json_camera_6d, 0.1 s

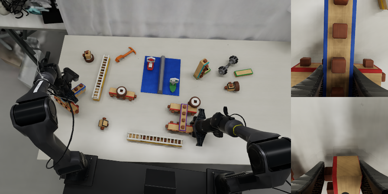R 221 149 945, -27 25 93, -15 94 -29, 43. L -363 4 940, -5 45 89, 81 55 -23, 31. Camera 950, 2 -39 -92
{"right": {"position": [0.221, 0.149, 0.945], "rotation": [0.951, 0.218, 0.220, -0.148, 0.944, -0.295], "gripper": 0.043}, "left": {"position": [-0.363, 0.004, 0.940], "rotation": [0.591, -0.708, 0.388, 0.805, 0.546, -0.230], "gripper": 0.031}}

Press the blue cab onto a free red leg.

{"right": {"position": [0.223, 0.158, 0.949], "rotation": [0.956, 0.200, 0.214, -0.129, 0.943, -0.306], "gripper": 0.000}, "left": {"position": [-0.373, 0.006, 0.952], "rotation": [0.598, -0.704, 0.382, 0.799, 0.560, -0.218], "gripper": 0.000}}
